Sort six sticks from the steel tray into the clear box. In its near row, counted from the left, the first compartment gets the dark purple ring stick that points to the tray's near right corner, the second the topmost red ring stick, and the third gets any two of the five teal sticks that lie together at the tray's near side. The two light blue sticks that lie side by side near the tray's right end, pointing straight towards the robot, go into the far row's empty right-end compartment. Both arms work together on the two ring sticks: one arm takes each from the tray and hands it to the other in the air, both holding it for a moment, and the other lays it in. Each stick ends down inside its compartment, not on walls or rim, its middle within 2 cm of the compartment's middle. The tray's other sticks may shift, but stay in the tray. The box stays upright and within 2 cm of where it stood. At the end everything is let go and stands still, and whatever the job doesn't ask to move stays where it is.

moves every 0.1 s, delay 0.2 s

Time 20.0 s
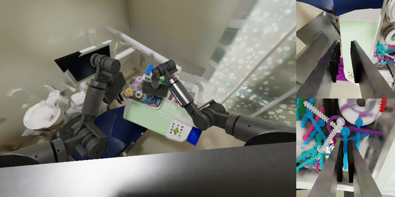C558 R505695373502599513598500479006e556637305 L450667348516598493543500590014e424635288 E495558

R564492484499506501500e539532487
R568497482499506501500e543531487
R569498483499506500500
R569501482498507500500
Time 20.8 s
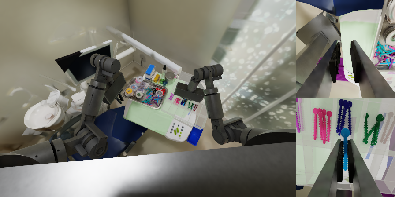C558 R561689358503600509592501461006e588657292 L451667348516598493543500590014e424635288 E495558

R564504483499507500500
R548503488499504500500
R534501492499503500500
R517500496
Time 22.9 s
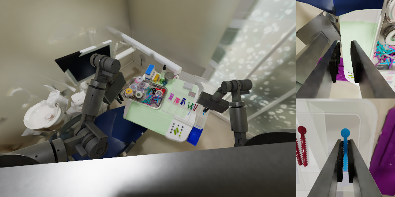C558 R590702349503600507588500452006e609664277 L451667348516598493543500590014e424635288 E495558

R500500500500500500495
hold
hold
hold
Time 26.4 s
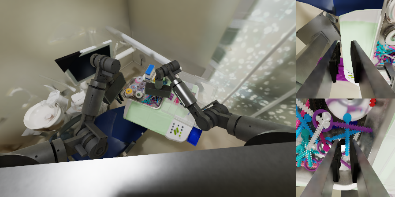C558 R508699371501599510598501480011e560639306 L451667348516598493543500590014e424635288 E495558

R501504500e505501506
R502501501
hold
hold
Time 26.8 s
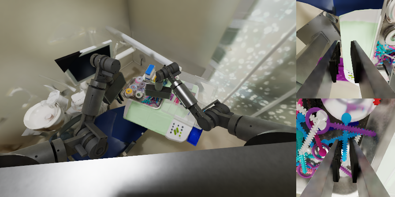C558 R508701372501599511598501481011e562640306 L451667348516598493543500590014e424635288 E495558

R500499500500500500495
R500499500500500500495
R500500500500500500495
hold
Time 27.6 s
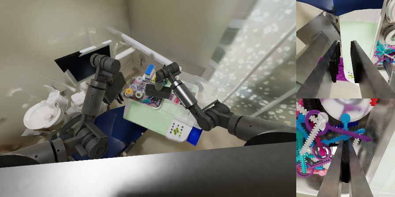C558 R508701372501599511598501480000e561640306 L451667348516598493543500590013e424635288 E495558

hold
hold
hold
hold
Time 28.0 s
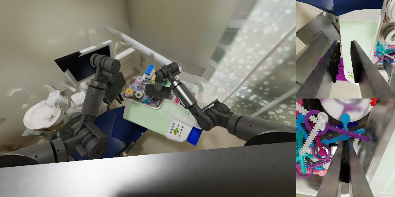C558 R508701372502599511598500481000e561640306 L451667348516598493543500590013e424635288 E495558

R501497500500500500514
R501493500500500500512
R500495500
hold
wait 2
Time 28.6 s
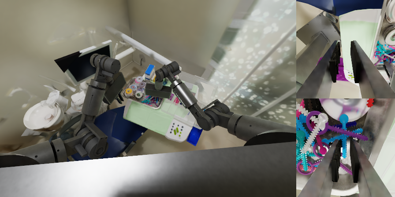C558 R508700372502599511598500480012e561639306 L451667348516598493543500590013e424635288 E495558

R499501499497500501500
R498503497494500501500
R499503498495500501500
R499502499497500501500
R500502500
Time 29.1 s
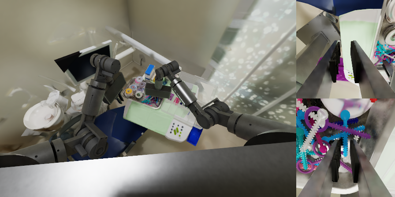C558 R508701371501600506598500481012e561638308 L451667348516598493543500590013e424635288 E495558

R500502501
hold
R500501500
hold
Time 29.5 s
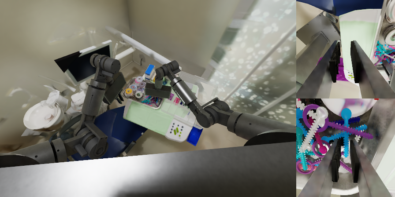C558 R508701371500600504598500481012e561638309 L451667348516598493543500590013e424635288 E495558

Re504500504
Re504500504
R502500501
hold
hold
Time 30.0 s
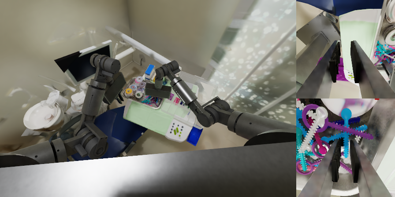C558 R508702371500600504598500481012e561638310 L451667348516598493543500590013e424635288 E495558

hold
hold
hold
hold
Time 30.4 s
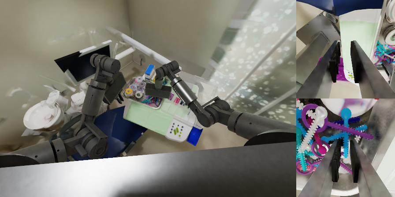C558 R508702371500600504598501481012e562638310 L451667348516598493543500590013e424635288 E495558

R500501500
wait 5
R500500500500500500495
R500500500500500500495
R500500500500500500495
R500500500500500500495
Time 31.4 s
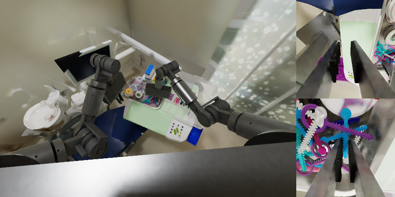C558 R508702371500600504598501481007e562638310 L451667348516598493543500590013e424635288 E495558

R500500500500500500495
R500500500500500500495
R500500500500500500495
R500500500500500500508
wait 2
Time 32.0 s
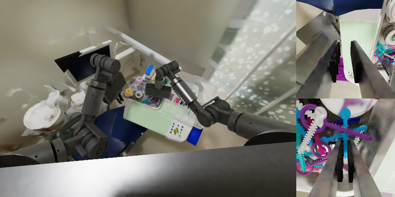C558 R508702371500600504598501481005e562638310 L451667348516598493543500590013e424635288 E495558

R500500500500500500508
R500498500496500501500
R500496500492500501500
R500495501491500502500
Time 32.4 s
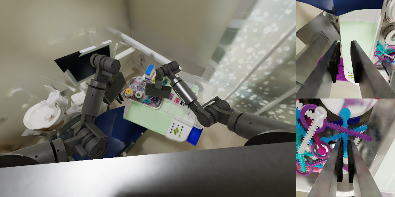C558 R508702370500600503598501480006e562637310 L451667348516598493543500590013e424635288 E495558

R499495500491500502500
R500495500491500502500
R499494501490500502500
R499493501488500502500
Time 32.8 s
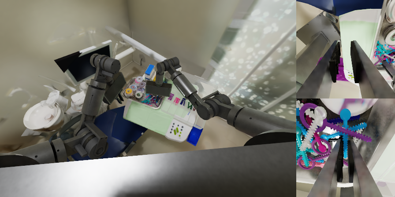C558 R508701370497599489598500480006e561631318 L451667348516598493543500590013e424635288 E495558

R500492501486499503500
R500490501482500504500
R499489500480500504500
R498484492487500503500
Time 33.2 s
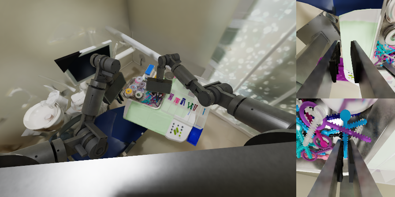C558 R508699369493593465598500480005e561618330 L451667348516598493543500590013e424635288 E495558

R498487484494500500500 L501502501
R497492487511500497500
R498498494525500496500 L500497500
R499498494530500495500e499569437 L500497500
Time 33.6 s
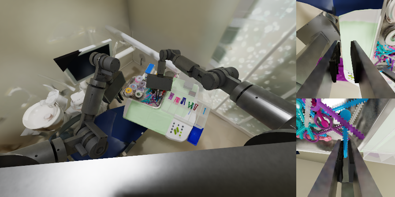C558 R513694366492591459598500481005e569617334 L458669348516598493543500591013e432638289 E495558

R498497493530499495500e504550449
R499497496521499496500
R499498498513500497500
R499500499506500499500
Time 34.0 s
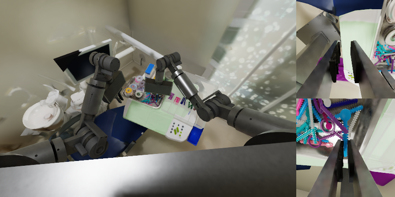C558 R513692365499600498598501481005e569639315 L458669348516598493543500590013e432638289 E495558

hold
hold
hold
hold
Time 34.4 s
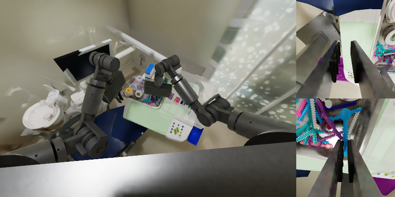C558 R513692365500600503598501481005e569642311 L458668348516598493543500590013e432638289 E495558

R503501502
R506502504
R510504508
R512506511
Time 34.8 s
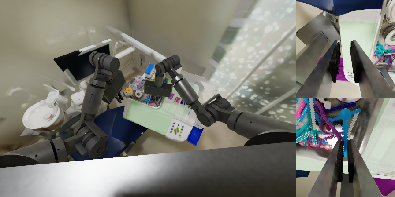C558 R514693365500600503598501481005e570642311 L458668348516598493543500590013e432638289 E495558

R513507513
R513507514
R515503509
R517499503
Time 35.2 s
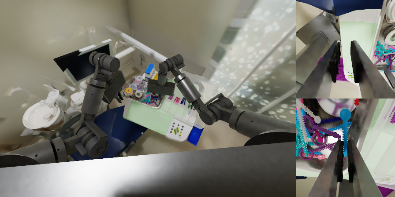C558 R520695371500600503598501481005e574643313 L458668348516598493543500590013e432638289 E495558

R515493500
R512488498
R508489498
R506493499
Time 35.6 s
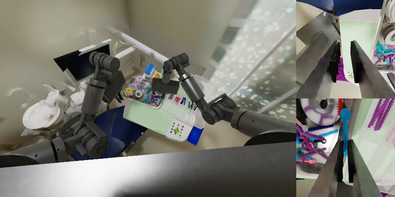C558 R525693371500600503598501481006e577644314 L458668348516598493543500590013e432638289 E495558

R503497500
hold
hold
hold
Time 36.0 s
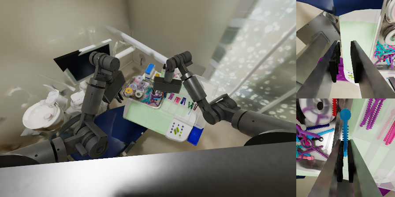C558 R527690371500600503598501481006e579645314 L458668348516598493543500590013e432638289 E495558

R510500496500501500500
R521499493500503500500
R537498488499505500500
R549497483498506500500
R557498481498507501500
R560498480498508501500
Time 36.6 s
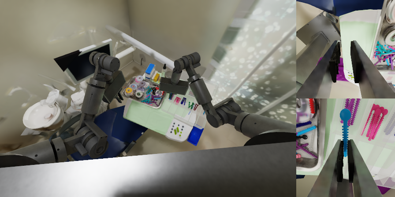C558 R539689366500600502597501476006e586650311 L458668348516598493543500590013e432638289 E495558

R560500480498508500500
R561500480498508500500
R562501480498508500500
R561502479498508501500
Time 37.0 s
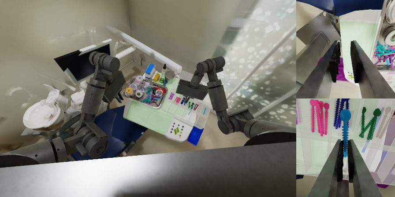C558 R568688356499600499593501464006e604659304 L458668348516598493543500590013e432638289 E495558

R552503482498507501500
R544503485499506500500
R528512490499504500500
R514522495
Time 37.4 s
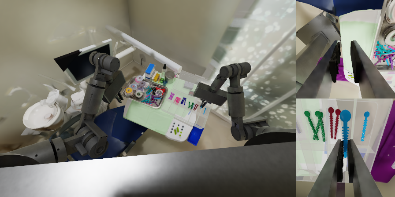C558 R589688349497600496589501455006e618663298 L458668348516598493543500590013e432638289 E495558

R506526496
R502528497
R500522498
R499514498
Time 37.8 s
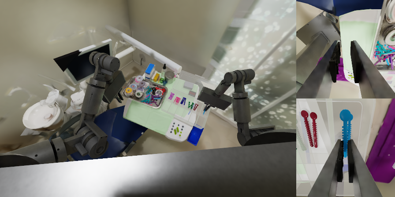C558 R594699347497600496588501453005e624665290 L458668348516598493543500590013e432638289 E495558

R499507499
R500502499
hold
hold
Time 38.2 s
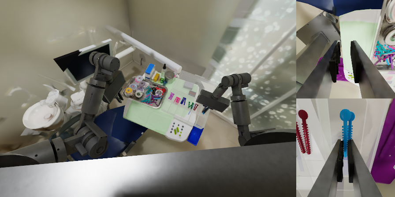C558 R594702347497600496588500453005e624666288 L458668348516598493543500590013e432638289 E495558

R500501500500500500514
R500501500500500500505
R500500500500500500495
hold
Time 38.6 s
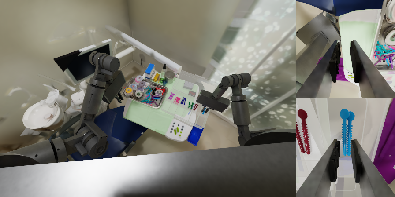C558 R594702347497600496588500453014e624666287 L458668348516598493543500590013e432638289 E495558

hold
hold
hold
R500490500
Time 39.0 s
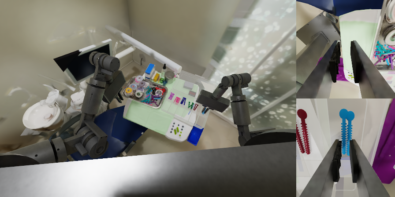C558 R594702347497600496588500453011e624666288 L458668348516598493543500590013e432638289 E495558

R500480500
R500475501
R500472501
R486478504501503500500
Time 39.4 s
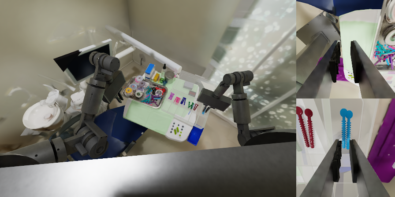C558 R594695346497600495588500453011e622665291 L458668348516598493543500590013e432638289 E495558

R472484507501506500500
R454492509500508500500
R442499512500511500500
R437501511500511501500
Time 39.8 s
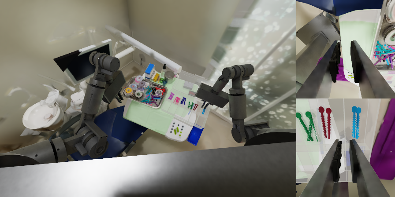C558 R586688348498600496585500447011e615663297 L458668348516598493543500590013e432638289 E495558

R436501511499511501500
R436500511499511501500
R436499511500511501500
R437500511500512500500
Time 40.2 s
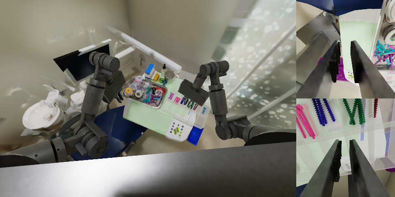C558 R560689354496600496574500433011e593658300 L458668348516598493543500590013e432638289 E495558

R437501511500512500500
R436502511500511501500
R436502510499511501500
R437502510499511501500
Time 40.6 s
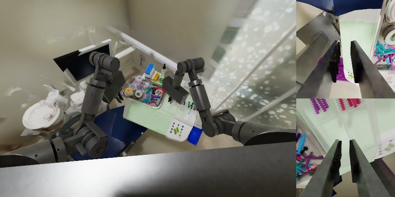C558 R529690360495600497559501419011e572647302 L458668348516598493543500590013e432638289 E495558

R437503511500511500500
R441503511500511500500
R444502509500510501500
R458501507500507501500
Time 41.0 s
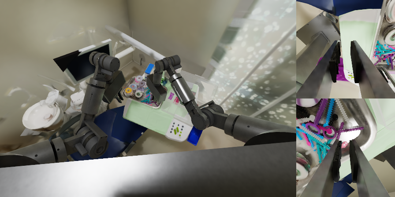C558 R506692364495600498546500411011e559635306 L458668348516598493543500590013e432638289 E495558

R472500505500505500500e492474520
R487500503e498486513
R499500503
hold
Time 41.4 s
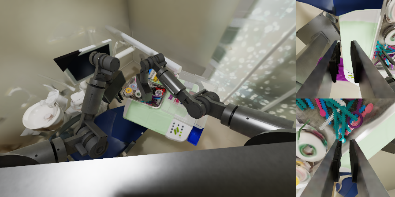C558 R489692367494600498536501407011e552623313 L457668348516598493542500591013e432638289 E495558

hold
hold
R501504501
R503508501500501498500
R505514502501502497500
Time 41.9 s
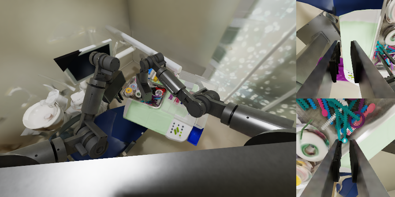C558 R489693367494600498536501407011e553622314 L458668348516598493543500590013e432638289 E495558

R506517504501503496500
R505516502500502497500
R502511501
R501510500
